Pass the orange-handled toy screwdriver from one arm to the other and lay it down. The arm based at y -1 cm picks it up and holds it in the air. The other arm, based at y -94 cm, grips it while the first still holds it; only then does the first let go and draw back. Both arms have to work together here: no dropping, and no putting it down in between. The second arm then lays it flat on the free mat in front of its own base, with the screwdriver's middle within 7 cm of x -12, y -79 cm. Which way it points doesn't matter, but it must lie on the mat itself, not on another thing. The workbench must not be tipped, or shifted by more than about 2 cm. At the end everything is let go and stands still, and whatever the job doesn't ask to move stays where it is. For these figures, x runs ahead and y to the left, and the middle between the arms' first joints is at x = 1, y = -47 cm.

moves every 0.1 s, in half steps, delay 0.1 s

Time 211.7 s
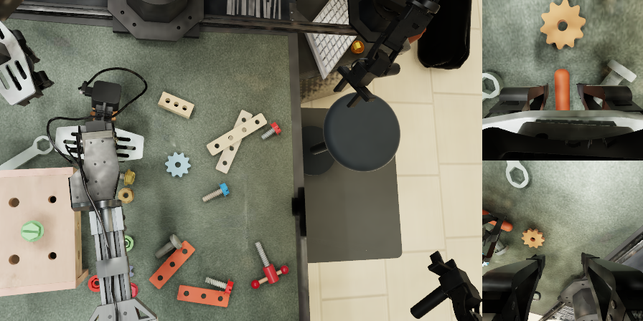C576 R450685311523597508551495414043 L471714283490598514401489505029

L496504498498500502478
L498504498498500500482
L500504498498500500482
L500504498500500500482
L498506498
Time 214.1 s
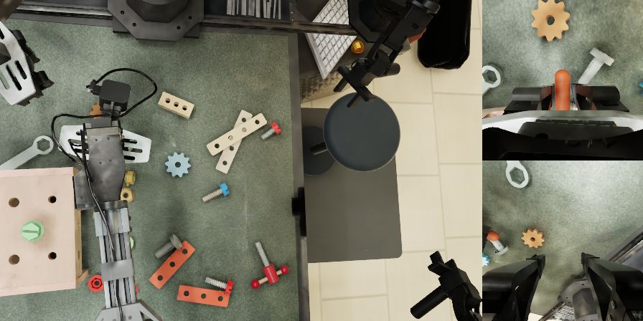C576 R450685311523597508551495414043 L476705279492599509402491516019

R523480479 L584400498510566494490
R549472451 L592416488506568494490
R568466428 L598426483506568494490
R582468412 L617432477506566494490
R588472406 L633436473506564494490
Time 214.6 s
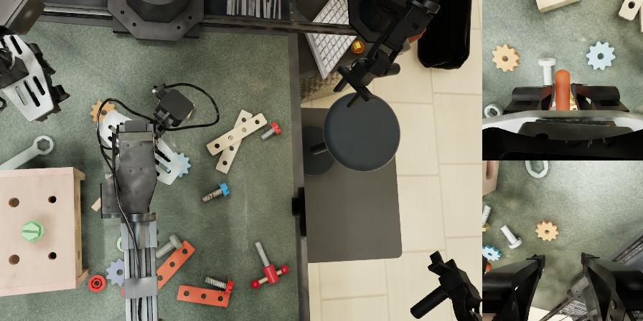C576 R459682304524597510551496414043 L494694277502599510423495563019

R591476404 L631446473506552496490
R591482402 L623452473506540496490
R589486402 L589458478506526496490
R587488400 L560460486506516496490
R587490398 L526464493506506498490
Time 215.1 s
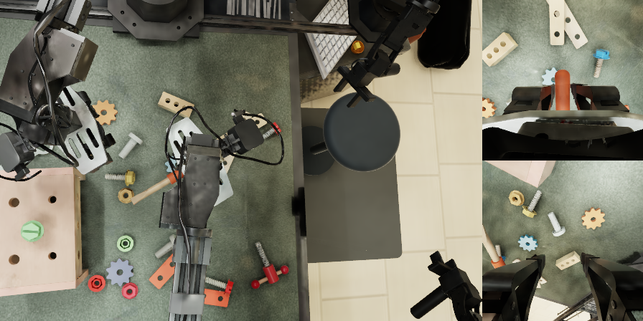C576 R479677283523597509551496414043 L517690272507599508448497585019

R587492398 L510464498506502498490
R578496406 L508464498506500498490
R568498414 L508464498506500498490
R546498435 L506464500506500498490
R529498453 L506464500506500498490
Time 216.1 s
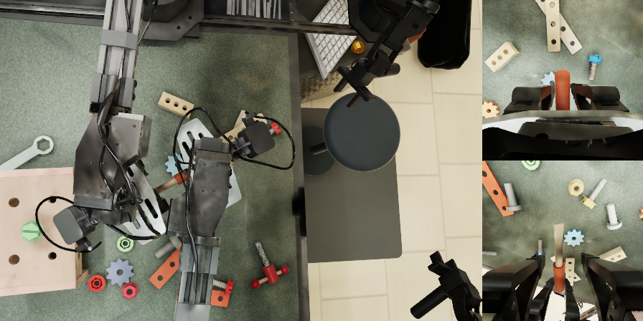C576 R498677260523597509551496414043 L520686271508599511450495586019

R502494492
R502496494
hold
hold
hold
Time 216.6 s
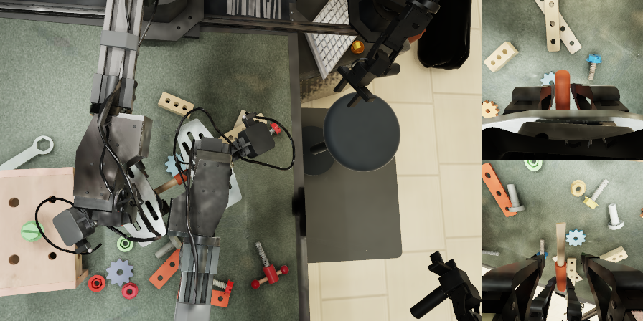C576 R498677260523597509551496414043 L520686271508599511450495586019

hold
R502516502
R506534504
R510550506
R514558508
R512548508
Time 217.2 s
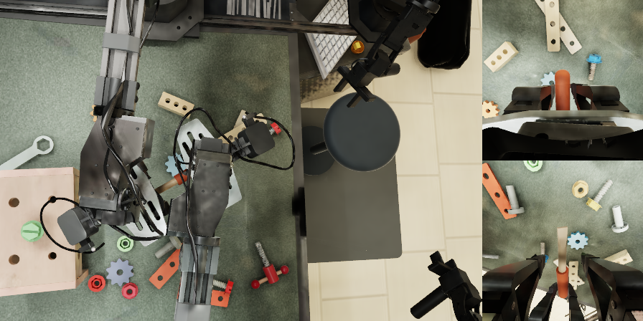C576 R499681259523597507550495414043 L520686271508599511449495586019

R506536508
R502522508
R502514508
R502510508
R502508506
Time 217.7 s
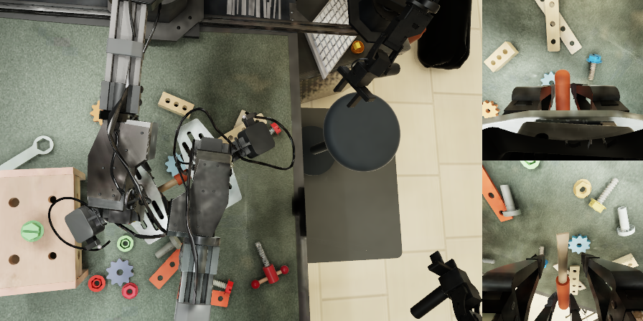C576 R500686259523597507550495414043 L520686271508599511449495586019

R500508506
R500508506
R500506506
R500504504
hold
hold
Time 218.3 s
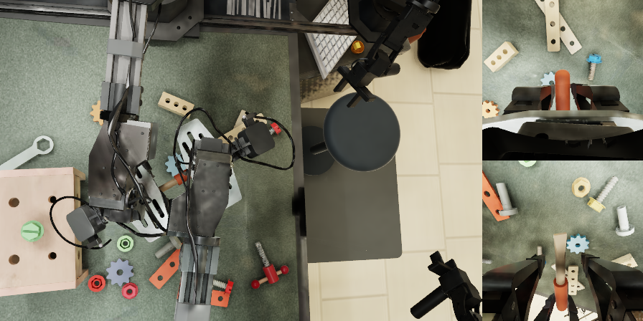C576 R500687260523597509551496414043 L520686271508599511449495586019

R500500500500500500460
R500500500500500500460
R500500500500500500472
R500500502500500500488
R498500502500500500488
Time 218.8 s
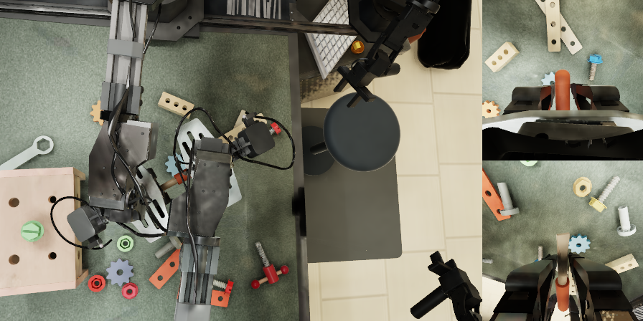C576 R501687260523597508550495414012 L520686271508599511450495586019

R498500500500500500488
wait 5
L500500500500500500522
L500500500500500500522
L500500500500500500517
hold
hold
hold
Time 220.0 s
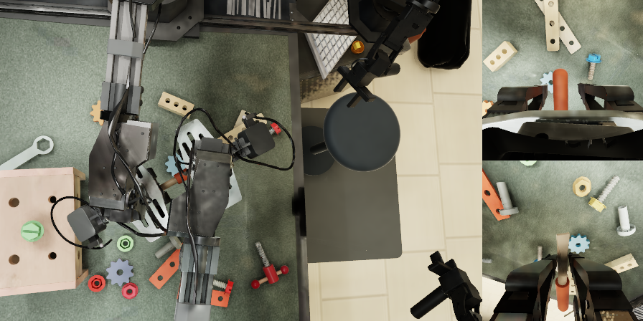C576 R501687260523597508551495414012 L520686271508599510450495586039

hold
L506476498
L514452496
R507500522 L543432469
R515500544 L566424442
R528492581 L580444422
R539486607496500502490 L578476412
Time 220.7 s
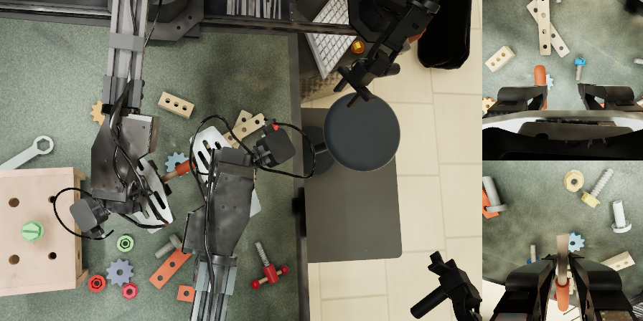C576 R502689266524597510550497414012 L527675265509599511449495586039

R549488629496500504490 L554498431
R550496637498500504490 L531506453
R550504641500500504490 L509510478
R548512641500500504490 L500508492
R548526639502498506490 L496508500
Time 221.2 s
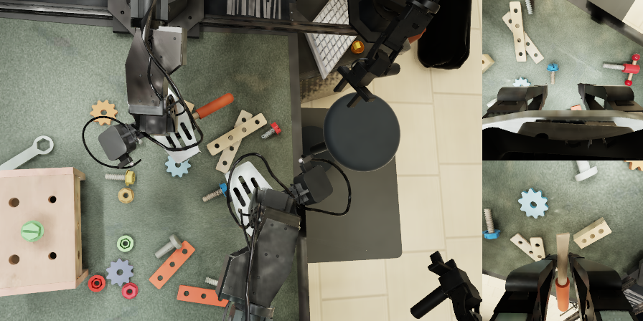C576 R512688295521597509550497413012 L538672253509599512450494586039

R546540637502498506490 L496508500
R541568625 L496508500
R535588613 L496508500
R524600581 L496506500
R517604552 L498506500
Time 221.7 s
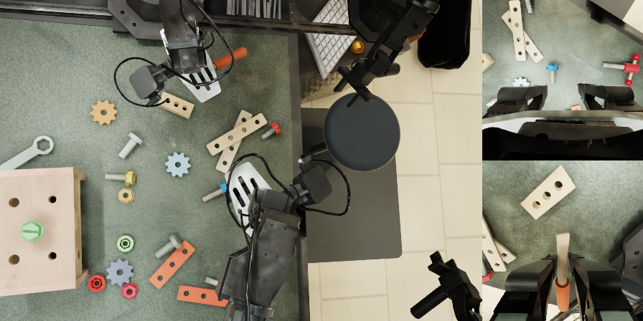C576 R521700322519598509551499414012 L538673253509599511450494586039

R509582528 L498504500
R504562516 L498504502
R502538510 L498504502
R500526508
R500516508
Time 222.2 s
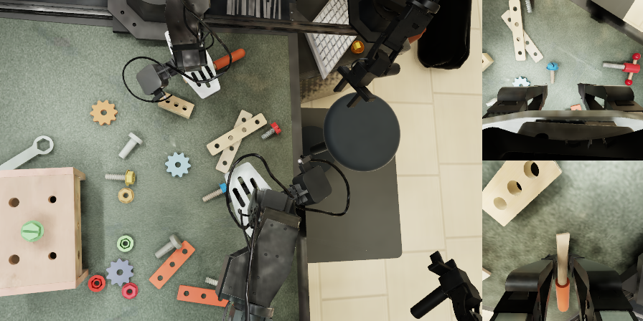C576 R522714326519598508550498414012 L538673253508599511450494586039

R500512508
R500508508
R500508510
R502506508
R500508508
R500506506
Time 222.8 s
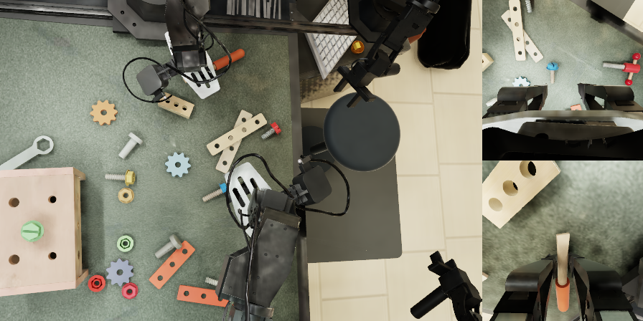C576 R522715327519598509550498414012 L538673253508599511450494586039

R500504504
hold
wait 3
R500500502502500502520
R500500502502500502520
R500502502502500502515
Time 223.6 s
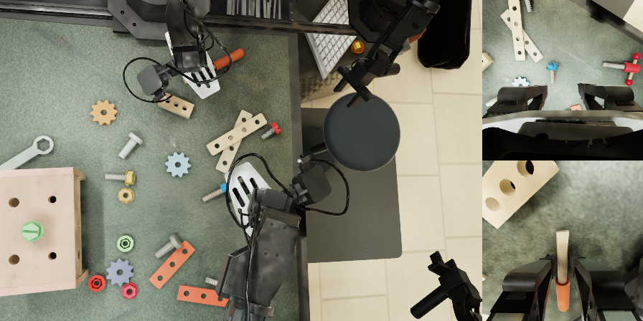C576 R522715327519598510551499414029 L538673253508599511450495586039

hold
hold
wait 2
R496480500
R496460500
R490428490
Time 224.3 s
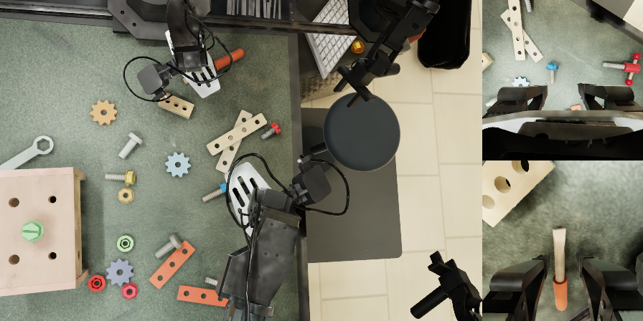C576 R522714328518598512551501414030 L538673253508599511450495586039

R483404476
R465400465
R451408459
R455432461
R463454467
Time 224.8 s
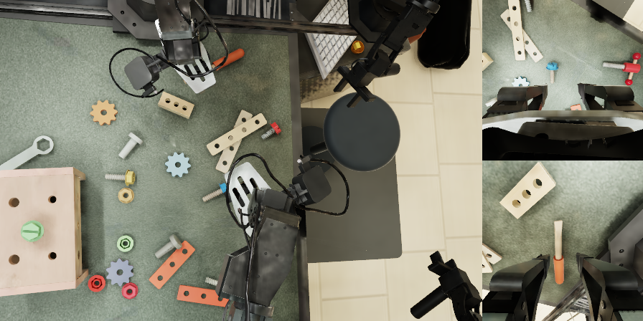C576 R516698325518598513551502414031 L538673253508599511450495586039

R479472475494502500500
R488482482494500500500
R494486484
R496486484494502500500
R496488486
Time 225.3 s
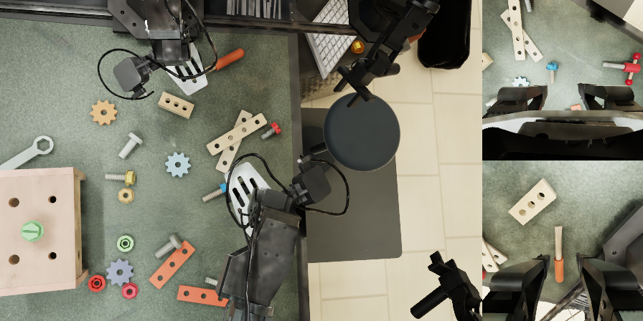C576 R513695323518598513551502414031 L538673253508599511450495586039

R496488486
R498490488
R498494492
R498496498
hold
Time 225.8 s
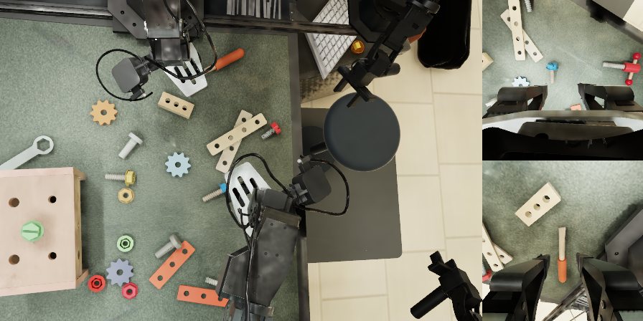C576 R513693322518598511551500414031 L538673253508599511450495586039

hold
hold
hold
hold
hold
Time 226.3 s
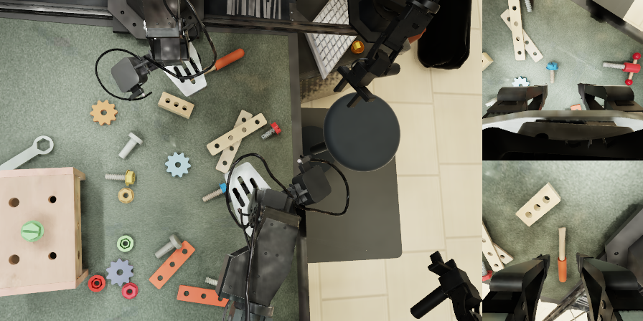C576 R513693321518598511551500414031 L538673253508599511450495586039

hold
hold
hold
hold
hold
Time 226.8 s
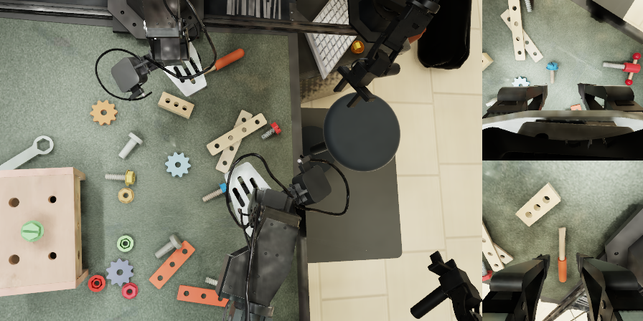C576 R513693321518598510551500414031 L538673253508599511450495586039

hold
hold
hold
hold
hold
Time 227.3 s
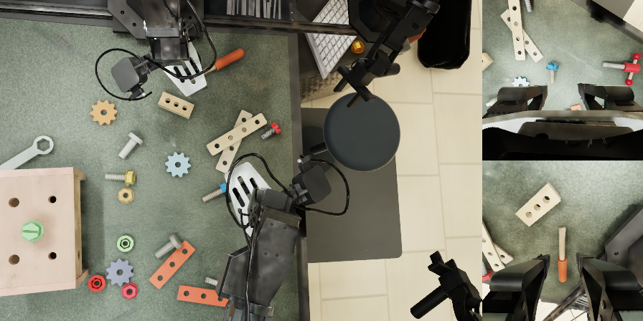C576 R513693321518598510551500414031 L538673253508599511450495586039

done
